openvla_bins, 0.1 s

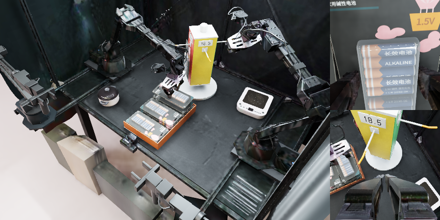R 283 -253 1073, -28 17 95, 89 -32 32, 0. L 41 -87 1263, -5 66 75, 57 -60 56, 50. Camera 963, 0 -69 -73

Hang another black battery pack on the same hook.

128 128 128 128 128 128 0 128 128 128 128 103 101 169
